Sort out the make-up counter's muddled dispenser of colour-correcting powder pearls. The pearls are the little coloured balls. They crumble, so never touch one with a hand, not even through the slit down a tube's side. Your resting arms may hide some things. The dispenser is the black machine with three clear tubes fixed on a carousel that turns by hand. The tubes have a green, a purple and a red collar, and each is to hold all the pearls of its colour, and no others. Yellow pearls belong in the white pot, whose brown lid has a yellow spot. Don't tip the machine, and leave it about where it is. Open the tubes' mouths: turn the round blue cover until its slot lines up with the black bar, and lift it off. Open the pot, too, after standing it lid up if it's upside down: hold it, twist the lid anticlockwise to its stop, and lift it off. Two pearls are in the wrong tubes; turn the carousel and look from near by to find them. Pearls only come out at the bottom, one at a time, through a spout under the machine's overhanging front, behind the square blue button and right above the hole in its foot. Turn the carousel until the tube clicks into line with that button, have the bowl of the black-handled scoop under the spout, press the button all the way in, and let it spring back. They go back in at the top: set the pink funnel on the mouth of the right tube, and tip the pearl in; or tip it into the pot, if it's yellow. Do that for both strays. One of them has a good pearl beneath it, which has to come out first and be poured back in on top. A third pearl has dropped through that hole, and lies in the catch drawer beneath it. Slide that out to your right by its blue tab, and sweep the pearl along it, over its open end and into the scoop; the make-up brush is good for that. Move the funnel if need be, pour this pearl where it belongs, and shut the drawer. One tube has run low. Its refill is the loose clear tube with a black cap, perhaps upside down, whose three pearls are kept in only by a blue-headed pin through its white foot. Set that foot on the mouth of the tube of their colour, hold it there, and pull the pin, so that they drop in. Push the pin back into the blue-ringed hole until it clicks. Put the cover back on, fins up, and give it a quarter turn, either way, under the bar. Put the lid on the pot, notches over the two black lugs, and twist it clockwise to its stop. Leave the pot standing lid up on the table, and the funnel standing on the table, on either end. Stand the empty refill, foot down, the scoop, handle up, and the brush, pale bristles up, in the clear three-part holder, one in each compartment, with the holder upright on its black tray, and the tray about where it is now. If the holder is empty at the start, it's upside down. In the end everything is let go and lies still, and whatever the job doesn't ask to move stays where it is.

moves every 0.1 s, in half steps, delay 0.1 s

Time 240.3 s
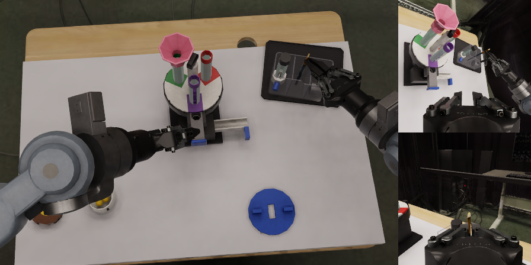C571 R560751381444530577581500558006e642684255 L502717327558571540579439494020e388672240

R498506496
R498504496
R498504496
R498504496
R498504496
R498504496
R498504498
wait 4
R502502500500502500520
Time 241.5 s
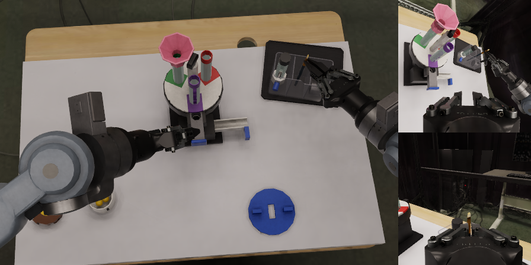C571 R559752381444530577581500559006e642685255 L502717327558571540579439494020e388672240

R502500500500502500520
R498500498500500500515
hold
hold
hold
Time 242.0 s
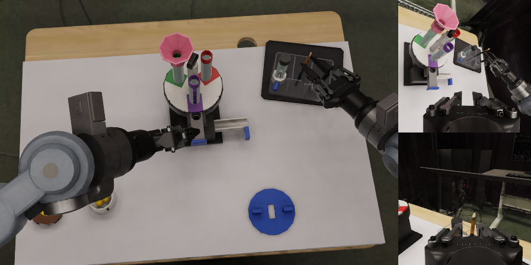C571 R560752381445530578581500558024e642684254 L502717327558571540579439494020e388672240

hold
R504492492
R511486485
R524472469
R530460458
R515472451496502500500
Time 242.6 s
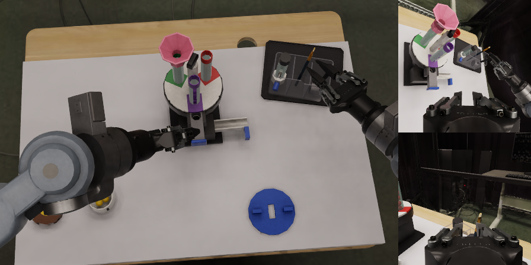C571 R563748376445530578581499558024e645681251 L502717327558571540579439494020e388672240

R491490445494504498500
R465512446492504498500
R455530450490504495500
R449536449488504495500
R466520468494500498500e496518496
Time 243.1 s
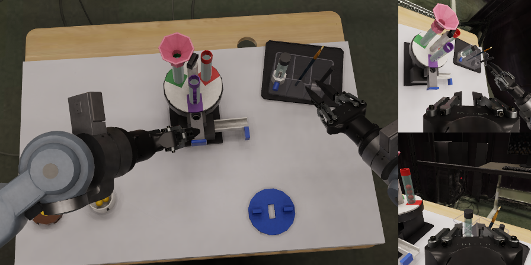C571 R560750364450537578584500554024e649678245 L502717327558571540579439494020e388672240

R466520470494502498500e494522496
R464530466492506496500
R444534453490504495500
R468522470492502498500
R466520468494502498500
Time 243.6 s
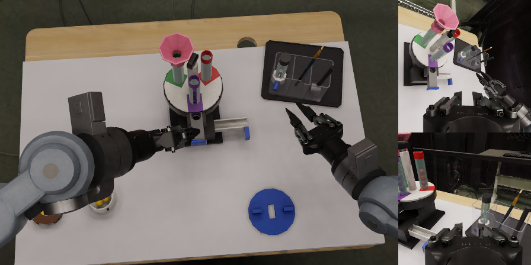C571 R550757355455544577586500551024e647683246 L502717327558571540579439494020e388672240

R464532464492506496500
R445538451488504495500
R468522470492502498500
R471516474494502500500e488524499
R477522475494504498500e486530499
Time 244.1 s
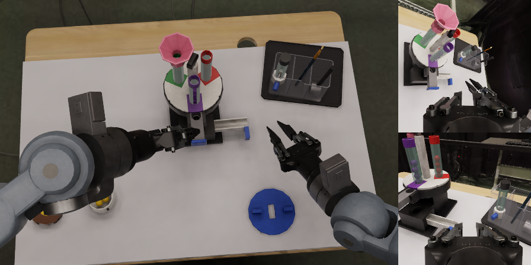C571 R542764347460551576588500547024e643688248 L502717327558571540579439494020e388672240

R467520472494502498500
R479514481496504498500
R481510485496502498500
R485512485
R492506494
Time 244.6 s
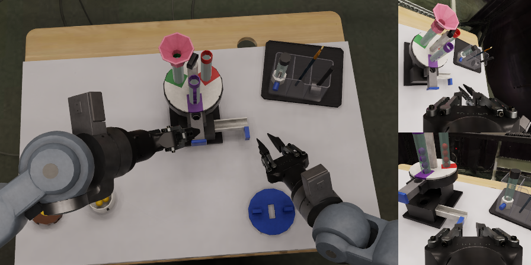C571 R537768342463555575589499545024e640693249 L502717327558571540579439494020e388672240

R494506494
R492506494498502500500
R490508491
R491508489496502500500
R493508490
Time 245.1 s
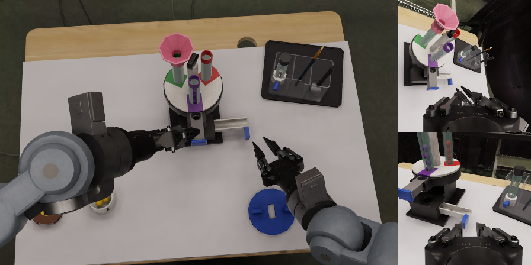C571 R535770340464556575590500544024e639695249 L502717327558571540579439494020e388672240

R492504494
R496504496
hold
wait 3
R496506508
R491512516
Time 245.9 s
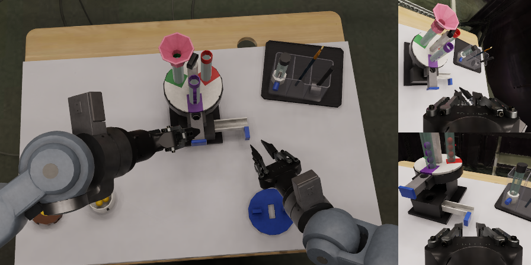C571 R534771339464556574590500543024e638696250 L502717327558571540579439494020e388672240

R486522529
R484528539
R484522531500498498500
R487514521
R483506511
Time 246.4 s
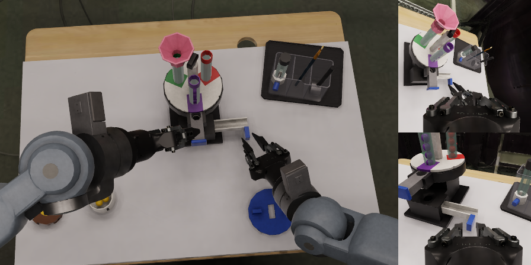C571 R529776345464557574590500544024e633700254 L502717327558571540579439494020e388672240

R480502503
R478500501
R474498499
R470498498e480524501
R468498498e478526499
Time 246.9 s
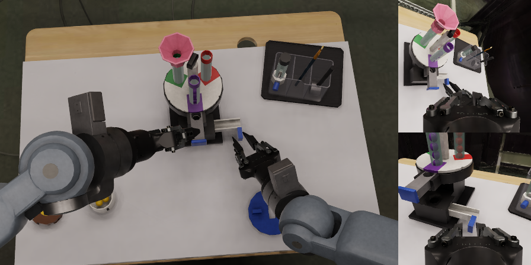C571 R524777345464557574590499544024e629704256 L502717327558571540579439494020e388672240

R470498498
R476498501
R482498501
R486498501
R486498501
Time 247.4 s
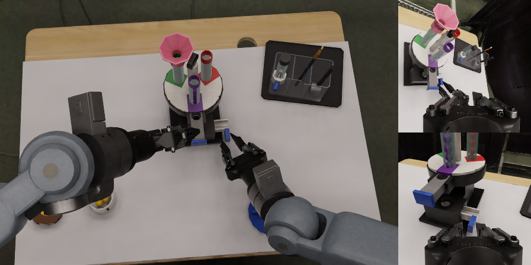C571 R517777345464557574590500544024e625708256 L502717327558571540579439494020e388672240

R486500501
R488500501
R490500501
R490498501
R492498502
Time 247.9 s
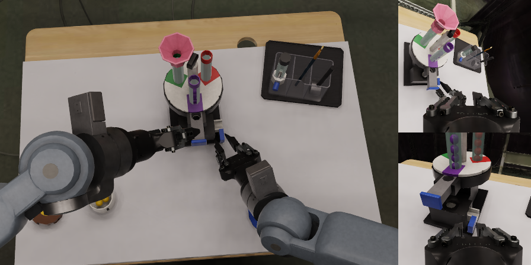C571 R514777344464557574590500544024e623709257 L502717327558571540579439494020e388672240

R496498502
hold
hold
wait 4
R506498498 L495500510504502504540
R514496495 L493498520508502508540
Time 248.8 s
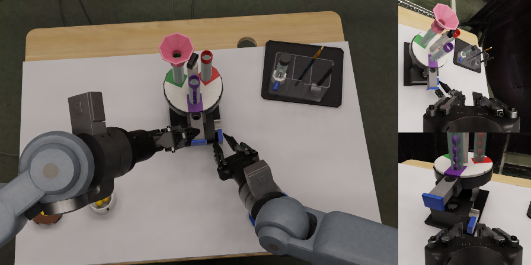C571 R514777345464557574590500544024e623709257 L502717327558571540579439494026e388672240

R523482477 L488496539515506517540
R524470461 L483496553519508523527
R516472463 L481494561519508525516
R509480472 L479494563521510525507
R505490486 L479494563521508525500
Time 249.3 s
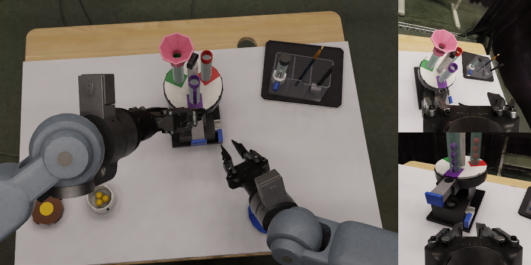C571 R518772339464557574590499545024e628706254 L498716338547574548588457480077e391671247

R502498494 L479496561521508525500e512474531
L483496559521510525500e512468531
L481496553517508523500
L488496535511504515500
L490498530509504511500
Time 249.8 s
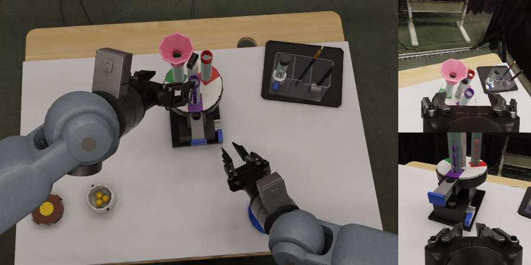C571 R518771338463557574589500545024e629706254 L493715353535574558593482467078e395667254

L492498530509504513500e503462514
L493498528507504510500e503452514
L491494524508504508500
L491498520506502506500
L497500512504502506500
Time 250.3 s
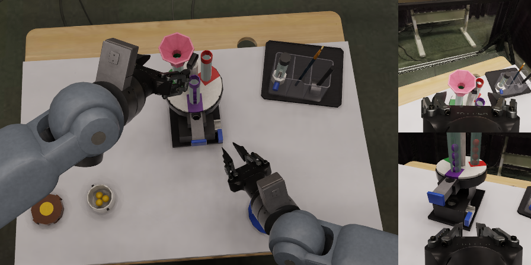C571 R519771337464557574590500544024e629706254 L491714359531572562593493463078e396661256

L497500510504502504500e504460508
L497500512504502504500e504452508
L493496516506500506500
L495496516506500506500
L498500508
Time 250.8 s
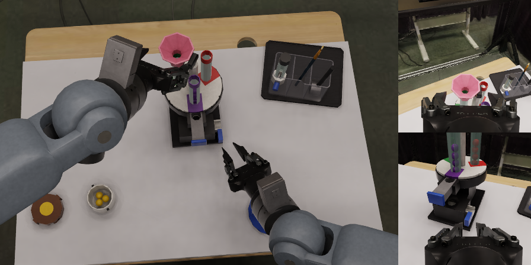C571 R519771337464557574590500544024e629706254 L490714362528571565592498462078e396655258

L500500504e504472504
Le502474502
hold
hold
hold
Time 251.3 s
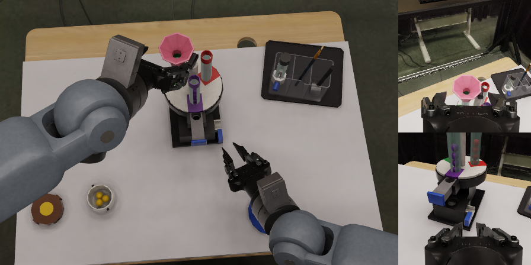C571 R519771337464557574590500544024e629706254 L490714362527571565592500462078e397652259

L502506506
L505510510
L509522519
L511528523500502500500e517482521
L505522516e513474515
L499512518
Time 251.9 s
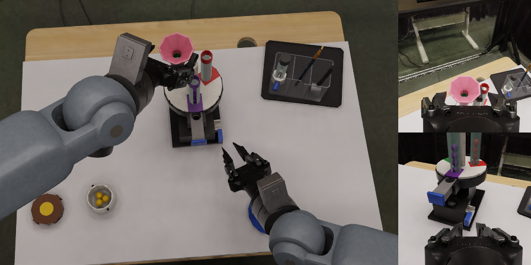C571 R519771337464557574590500544024e629706253 L492718366528571565592499461078e400651262

L505512516
L505514512
L501514510e509484511
L502512508e511478511
L500504506
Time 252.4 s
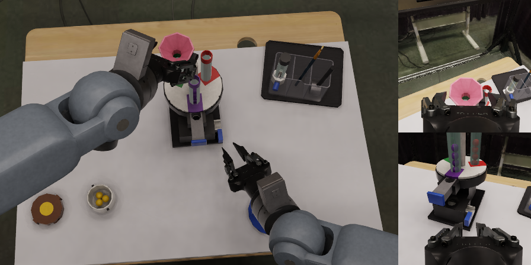C571 R519771337464557574590500544024e629706253 L493721369528571565592500461078e402648265

L502504508
L504508508
L504510508
L502508504498502500460e508488506
L500504502500502500460e504486502
